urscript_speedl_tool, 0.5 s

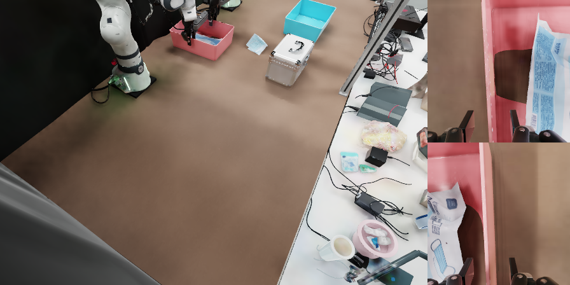R -122 780 1255, 5 100 8, -50 9 -86, 43. L 2 777 1456, -4 100 -8, -50 -9 -86, 44. Camera 867, 1 82 57, 100 -1 0

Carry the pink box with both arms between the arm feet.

speedl(in_tool([0.000, -0.001, -0.113, 0.00, 0.00, 0.00]), a=5) # right
rq_move(128) # right
speedl(in_tool([0.000, 0.000, -0.113, 0.00, 0.00, 0.00]), a=5) # left
rq_move(129) # left
